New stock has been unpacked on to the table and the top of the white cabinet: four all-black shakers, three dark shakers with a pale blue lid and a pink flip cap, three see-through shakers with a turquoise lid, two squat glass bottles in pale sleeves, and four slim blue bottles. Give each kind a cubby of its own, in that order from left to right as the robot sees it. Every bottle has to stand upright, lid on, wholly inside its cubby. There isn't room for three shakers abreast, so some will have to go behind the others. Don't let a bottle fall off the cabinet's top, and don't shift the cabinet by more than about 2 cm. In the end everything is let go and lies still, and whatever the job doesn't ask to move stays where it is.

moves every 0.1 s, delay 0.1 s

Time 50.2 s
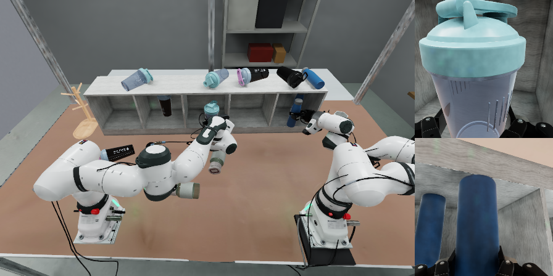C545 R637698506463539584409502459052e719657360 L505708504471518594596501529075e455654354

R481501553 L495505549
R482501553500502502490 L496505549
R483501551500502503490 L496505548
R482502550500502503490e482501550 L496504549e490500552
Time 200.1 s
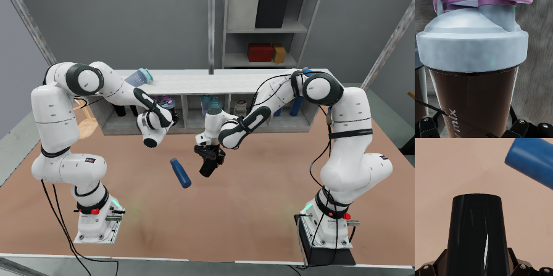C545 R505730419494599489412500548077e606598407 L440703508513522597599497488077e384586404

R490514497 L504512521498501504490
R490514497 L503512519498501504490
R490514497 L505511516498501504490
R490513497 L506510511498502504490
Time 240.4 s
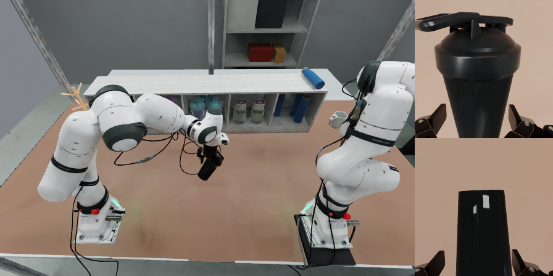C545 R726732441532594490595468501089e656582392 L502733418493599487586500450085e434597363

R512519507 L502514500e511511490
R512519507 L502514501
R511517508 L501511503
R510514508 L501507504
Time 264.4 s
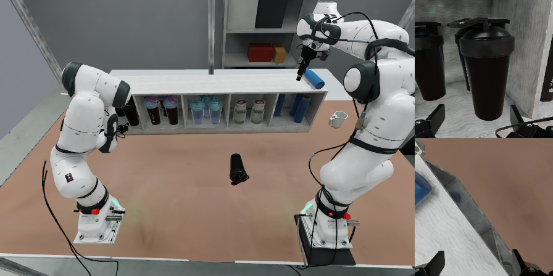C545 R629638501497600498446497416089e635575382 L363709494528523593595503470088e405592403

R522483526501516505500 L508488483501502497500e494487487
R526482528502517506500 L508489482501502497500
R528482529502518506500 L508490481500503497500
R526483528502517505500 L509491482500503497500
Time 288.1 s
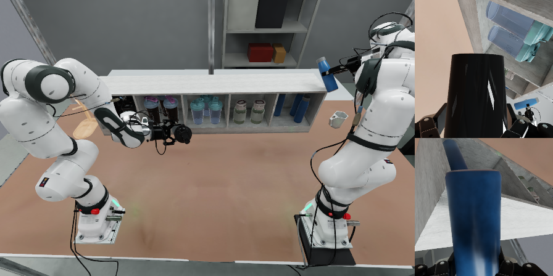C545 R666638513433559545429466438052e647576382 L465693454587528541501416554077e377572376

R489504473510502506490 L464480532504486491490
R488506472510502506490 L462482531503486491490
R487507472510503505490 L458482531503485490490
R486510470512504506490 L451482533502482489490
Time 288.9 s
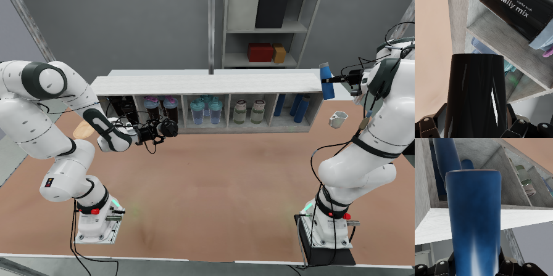C545 R664643504429542557431473433052e649572371 L444692460580515558475420555077e369573376

R485513473508504504490 L455489529501485491490
R484514473508504504490 L453491528500485492490e512500501
R483515474509505504490 L450494528500485492490e527500503
R482518473510506504490 L442498529499483492490
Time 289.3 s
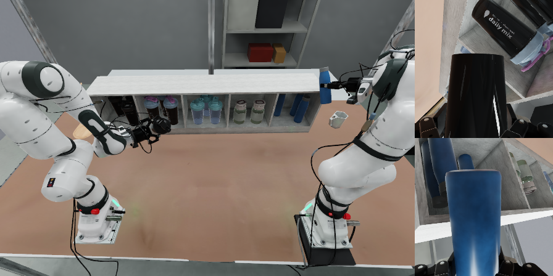C545 R662647500429533562430477433052e649572367 L434689462574508566460425553077e368573376

R484516475507505503490 L450502527499486495490
R482517475507504503490 L450508524498487496490e559505514
R481517476507505503490 L450508523498487495490e565508518
R480520476508505504490 L445508523498486495490
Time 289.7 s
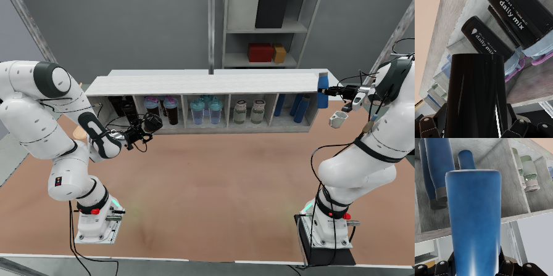C545 R660652496431525568428481434052e649571365 L421689464566503575446433550077e373573377

R481517477506504503490 L455507522499489498490
R479518477506504503490 L451507521499489498490
R478518478507504504490 L446506521498487496490
R475521478508505504490 L440506520498485494490
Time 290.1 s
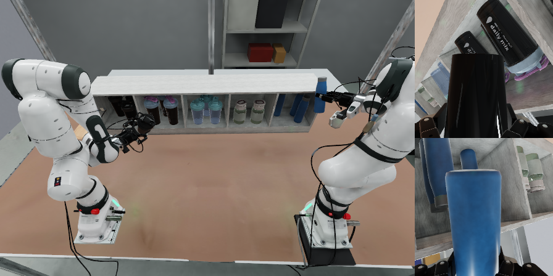C545 R658657494434519573424485436052e649571364 L411691466559501581436439547077e384574381

R477518480506503504490 L450506518499488496490
R476522481505503503490 L449507516499488496490e514514527
R476525483505503503490 L447508516498488495490e508514529
R474530484506504503490 L440508516497486494490
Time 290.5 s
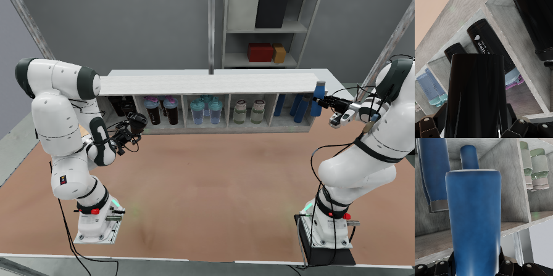C545 R655661491438511578422488439052e649572365 L399693466551500586427446543077e389577386

R476528485504503503490 L448506515499488496490
R475532486504503503490 L448507514498488495490
R475533487504504503490 L447510513498488494490e500515528
R473536488505505503490 L441512512496487493490e495515530
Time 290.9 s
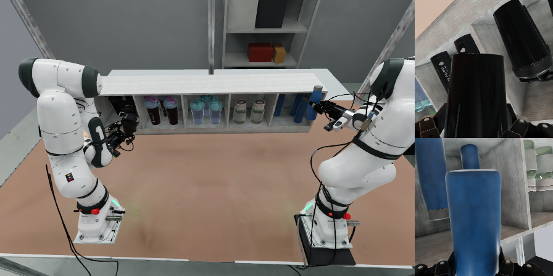C545 R652667490442503581419491443052e649572371 L387694467542500591419455537077e387579391

R475532487503504502490 L449510512498489495490
R475533488503504502490 L447510514497488494490
R474533490504505502490 L447511515497488493490e491512523
R472534490504506502490 L443513516496487492490e488512522
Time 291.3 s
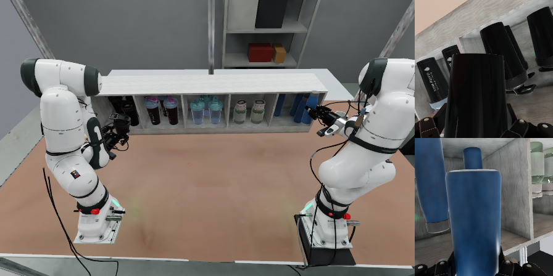C545 R649675490448496585415494448052e647575381 L375696467532500595412464530077e384581396

R469539491504506502490 L437513518495485491490
R469541491504507502490 L433514520495484490490
R471537491503506502490e489520537 L440514520495486491490
R473535492502506501490e490519533 L446516524494486491490e487506510
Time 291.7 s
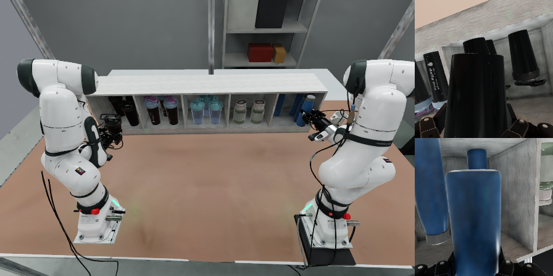C545 R645683491456489589411497455052e644581393 L362698468520502598405477520077e379582398

R476529493502506501490 L451516525493487491490e486503506
R481522494502507501490 L453514526494487492490
R484516493501505501490 L460507524496489494490
R485512493500504501490 L467503525497490495490e488497495
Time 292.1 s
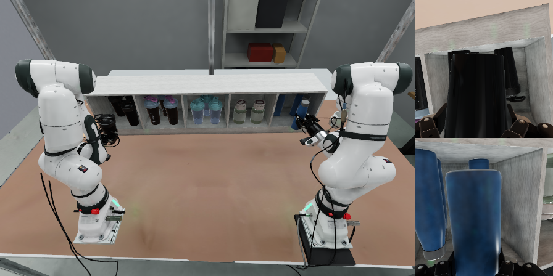C545 R641691493463484592407499463052e641587404 L353703471511507599401488512077e376582400

R486508494499504501490 L472501525498490495490e488495492
R487506495499503501490 L473498525498490495490
R486505494499503501490 L474495524499490496490
R486506493499502501490e505499498 L475494523499490496490
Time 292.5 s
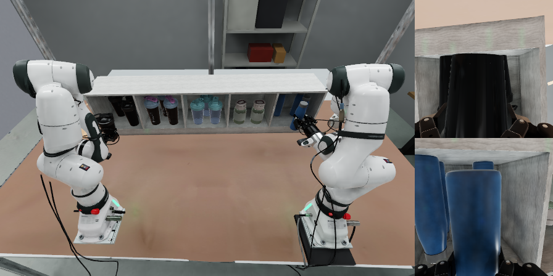C545 R641693494468483593405500468052e640589407 L350705475507510599400494508077e374582399

R485507493499502501490e507499499 L476494522499491496490
R487507493499502501490 L477495521499491496490
R489506493499502501490 L477495520499491497490e489495490
R488505491 L479495517499492498490e489495491
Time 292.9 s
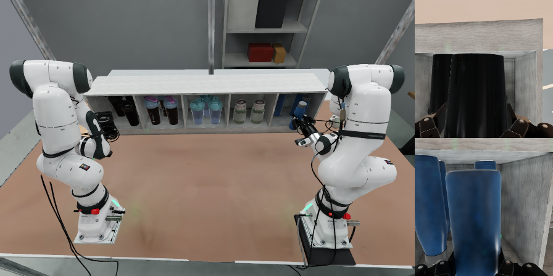C545 R640694496472481594404501472052e641590407 L348705478503512599400499504077e373581398

R487505490 L479494515500493499490
R486504490 L479492513501494500490
R487504490 L480493512501494500490
R489503490 L482494511500495501490
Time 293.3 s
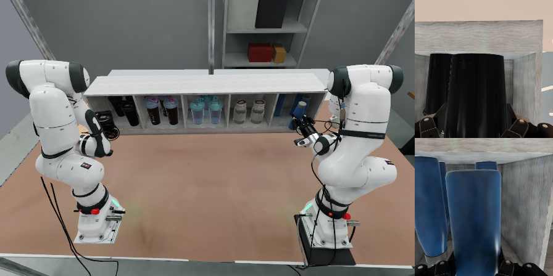C545 R639694496473481594404501472052e641591408 L347705479502513599400500502077e372581396

R493502490 L482495511500495501490
R497501492 L484495510500496500490
R499498495 L489495507501497500490
R500496498 L495498503
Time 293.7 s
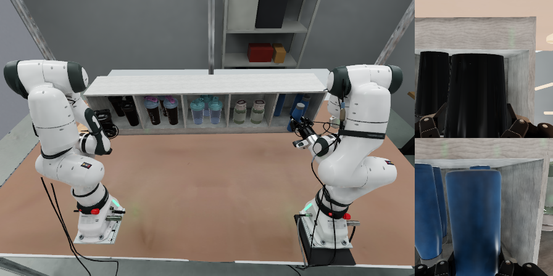C545 R637696494472482594404500471052e641591408 L344704482498512599400500498077e371580396

R500495500
R500494500 L501502499
R500495500 L501502499
R500497500 L501502499
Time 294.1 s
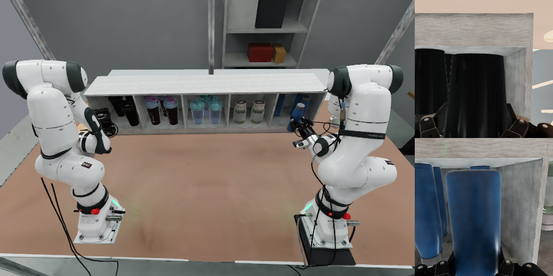C545 R637695493472482594404500472052e641591408 L343703482497512599400500497077e371580395

L501502499
L501502499
R500502500 L501502499
R500503501 L501502499
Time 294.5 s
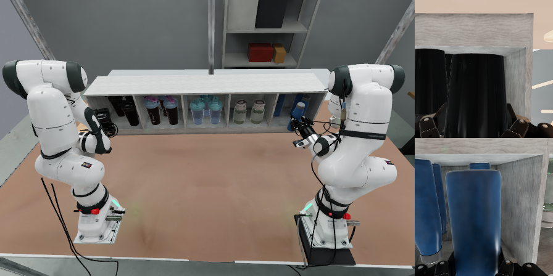C545 R637694493472482594404500472052e641590407 L343703482497512599400500497077e371580395

R500502501 L501502499
L501502499
L501502499
L501502499
L501502499
R496501514 L501502514
R491502527 L501503529499500499490
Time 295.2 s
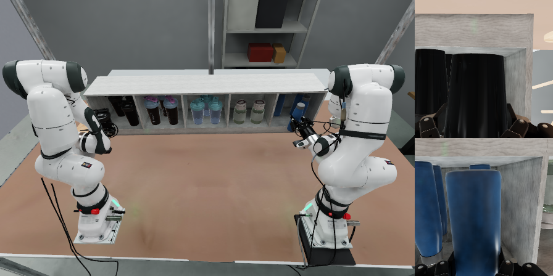C545 R637695493472482594404500472052e640590407 L343704482497512599400500497077e371580396

R486502539 L501503544
R482503546e502510511 L499505554
R483504544e506511512 L498507552e503515524
R486507543 L497510551e501517527
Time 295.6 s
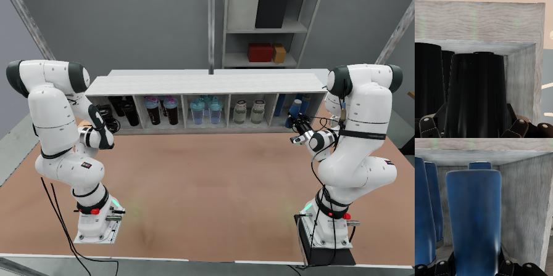C545 R633694502473483595404500472052e640590407 L344702492496512599400502496077e372581397

R492510540 L495512547
R495513537 L491511543
R496515528e514518518 L491509532
R496517523e517519518 L490510528e493513517
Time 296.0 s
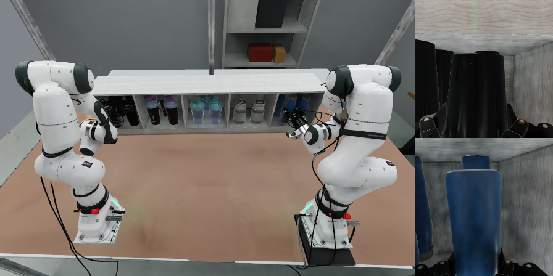C545 R630693512472483594404500472052e640591408 L345704504498512599400502498077e373584402

R498517520 L490510524e491512515
R500516518 L489509522
R498516517 L488508521
R497514514e516516514 L489507517
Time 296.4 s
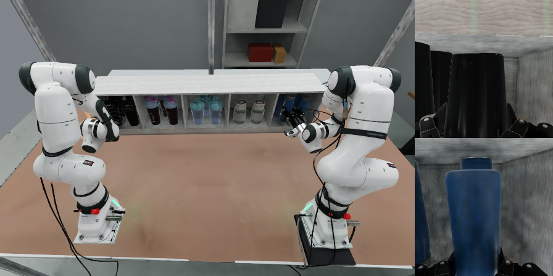C545 R629694517473483595404500473052e643593410 L345705509499512599400503499077e372586405

R496516512e519517513 L489508514
R498516510 L489510512
R500518508 L489512510e488510511
R499520507 L488513508
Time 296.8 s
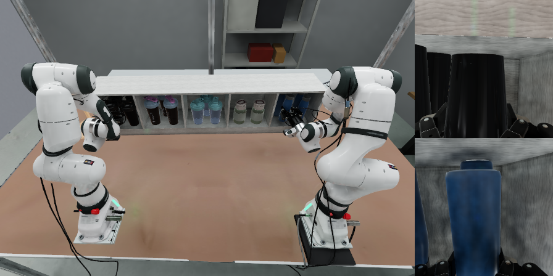C545 R629696519474483595403500474052e646595412 L346707512499513599400503499077e371588407

R497518506e520519514 L488512507500498503490
R496515505501497500490e519517512 L488508507500498504490
R497512505 L490505507500499504490
R499511505 L491503507501499504490
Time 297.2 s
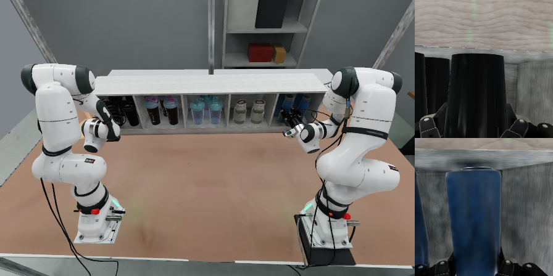C545 R629698519474483595403500474052e648597413 L345709512499513599400504498077e369589408

R498510504501497500490 L491503506501499504490
R496510504501497500490 L492503505500499504490
R497509504 L492503505500499503490
R499507503 L494503503
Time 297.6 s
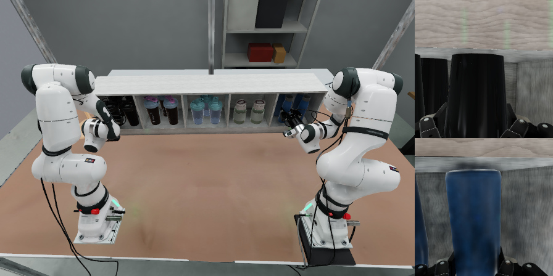C545 R629699520473483595404501473052e650598414 L344709513498513599400502498077e369589409

R500504502 L496503501
R500503499 L498503500
R500503498 L499503499
R500503497 L499503499
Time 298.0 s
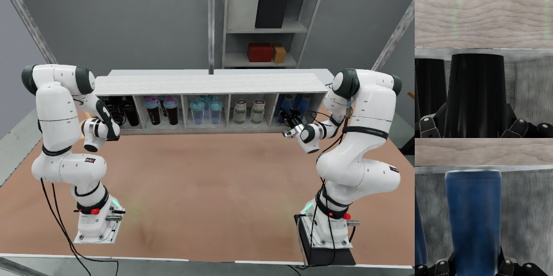C545 R628700521472482594404501472052e651599415 L343709514498512599400501498077e368590409

R500503498 L499503499
R500503498 L499503499
R500503498 L499503499
R500503498 L499503499
R500503498 L499503499
R500503498 L499503499
R500503498 L499503499
R500503498499500500515 L499503499500499500514
R500503498499500500515 L499503499500499500510
R500503498499500500515 L499503499500499500510
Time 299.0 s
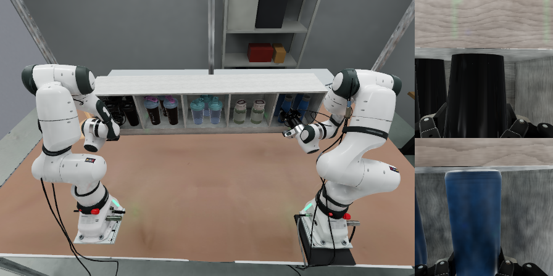C545 R628700521472482594404501472054e651600415 L343709514498512599400501498078e368590410

R500502498499500500511 L498502499500499499507
R501494501 L497494501
R501487503 L495488503503499499500
R502486504 L495486503503499499500
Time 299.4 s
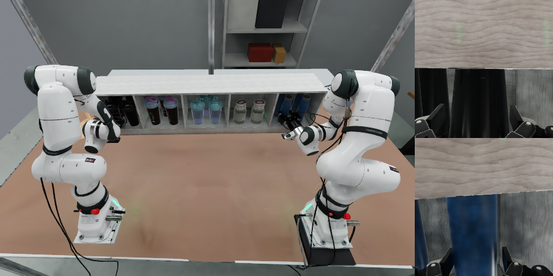C545 R628704520472484595404500472067e652601416 L344713513498515599400500498087e368591411

R501486503 L497488502
R501489503 L499490500
R501493501 L500492498
R501498500 L501493497
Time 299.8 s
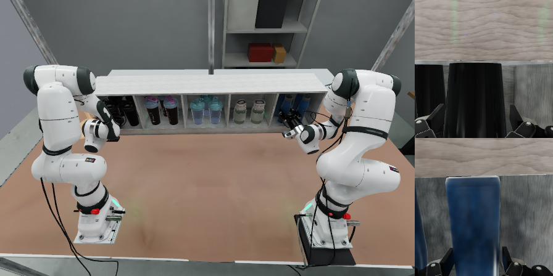C545 R628701521472482594404501472067e651600415 L342711515498513599400500498087e368591411

R503501488 L501494487
R506503477 L501496476
R510501464 L502497462
R512497454e517489486 L503497452
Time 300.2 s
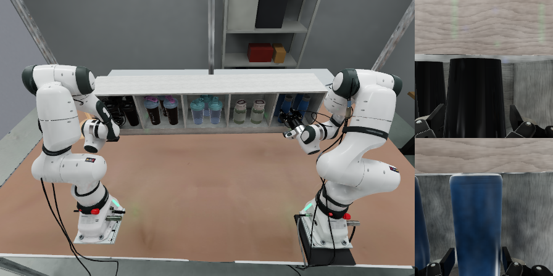C545 R630701519472483595404501472067e652599414 L342710513497512599400501497087e368590410

R510495460e518490486 L505496459e489485480
R512491458 L508492458e488483475
R511487457 L511489458499503502500
R508485456 L516487457499505503500
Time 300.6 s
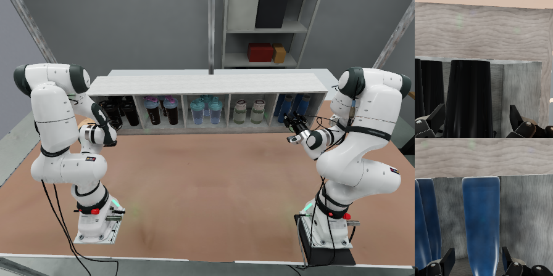C545 R634701508472483595404500472067e655596411 L339710501492512599400503492087e365587406

R504487465 L522489465499507503500
R504487468 L526490469500509503500
R504488472e508490485 L527491473500510502500
R504489474e509491486 L526493475499511502500
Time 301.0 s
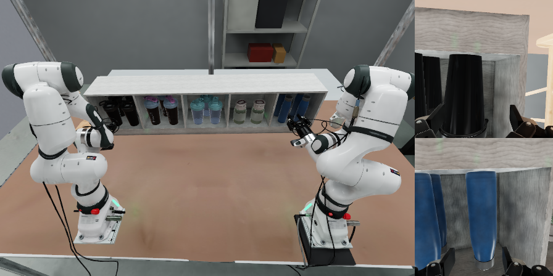C545 R636699498473484595404500472067e657593407 L337707492488512599401503488087e364583400

R505490476 L526494478499511503500
R503491480 L526494481499512503500e492491481
R501491483 L526494484500512503500e492492483
R499491485 L526494485500512503500
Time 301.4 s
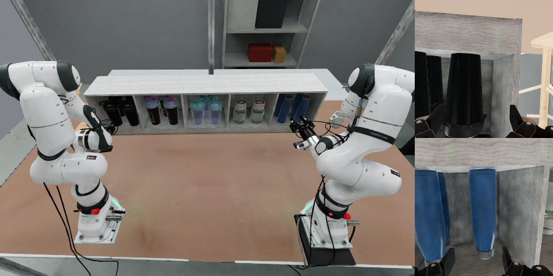C545 R638698493473484595404500472067e659591404 L337706486487513598401503487087e363581396

R499491485 L527494486500512503500
R500491485 L530495487499512502500
R501492486 L531495489499512502500
R501492489 L531495492499513502500
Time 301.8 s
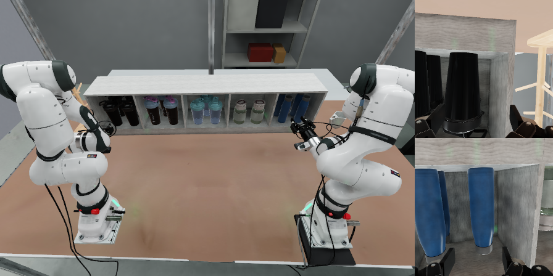C545 R638697490472484595404500472067e659590403 L336706483487512598401503486087e361580394

R501493491 L530496494499513502500
R500493493 L528497496499512503500
R500494494 L527498496499512503500
R500494495 L527499497499512502500
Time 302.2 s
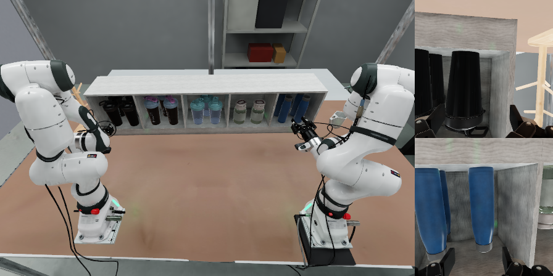C545 R638697489473484595404500472067e659590402 L337705482487512598401503487087e361580393

R500494495 L527499497499512502500
R500495495 L526498497499511502500
R500497497 L522498498500510502500
R500498498 L519499499500508501500
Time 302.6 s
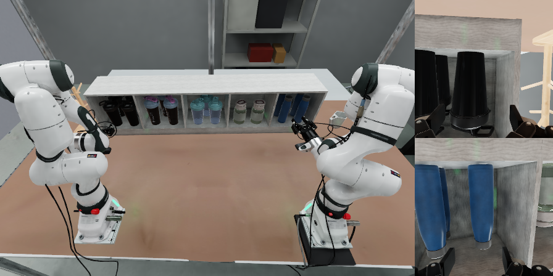C545 R638696488472483594404500472067e659589402 L340705481491512599400501491087e361579392

L513500500500506500500
L508501500500504500500
L504501501
hold
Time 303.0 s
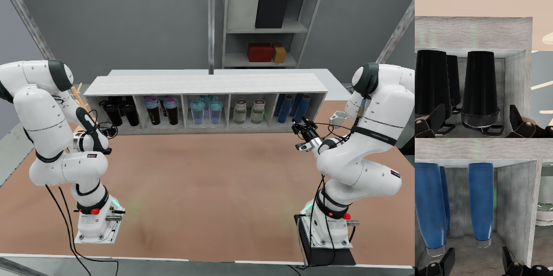C545 R638695487472483594404501472067e659589401 L343704481497512599400501497087e361579391

hold
hold
hold
hold
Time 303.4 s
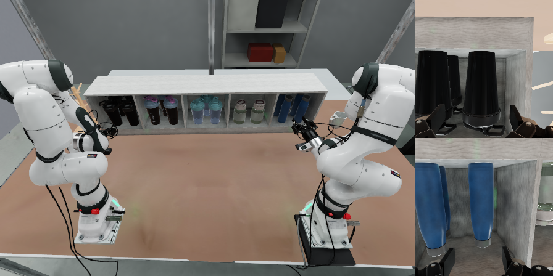C545 R638695487472483594404501472067e659589401 L344704481497512599400501497087e361579391

hold
hold
L500502501
L500502501
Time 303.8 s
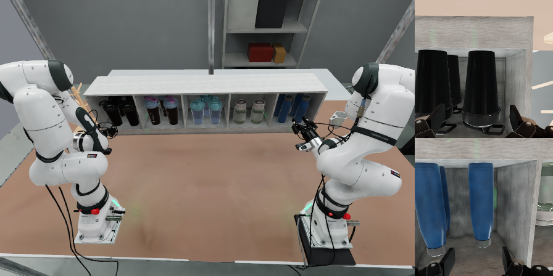C545 R638695487472483594404501472067e659589401 L343704481497512599400501497087e361579391

L500502501
L500502501
L500502501
L500502501
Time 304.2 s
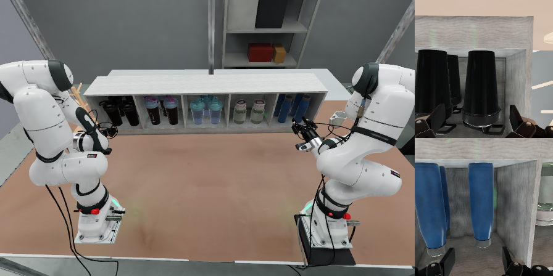C545 R638695487472483594404501472067e659589401 L343704481497512599400501497087e361579391

L500502501
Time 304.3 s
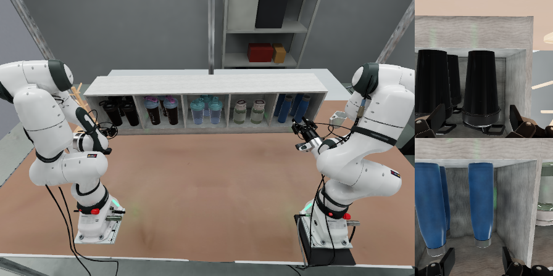C545 R638695487472483594404501472067e659589401 L343704481497512599400501497087e361579391

done
